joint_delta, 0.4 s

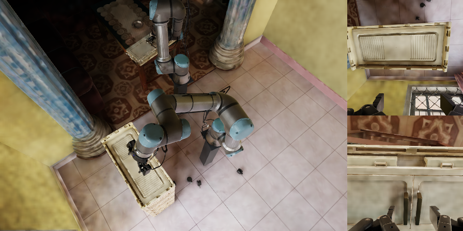R joints -17 -70 139 -179 -75 -35, 60 -805 604, 16 -39 -91, 93 36 1, 60. L joints 91 -80 47 -75 -95 -9, 583 417 1188, 31 -8 -95, -15 98 -13, 88. Camera 540 727 2162, -19 -41 -89, -91 42 0

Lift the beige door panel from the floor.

R518564483446491524501
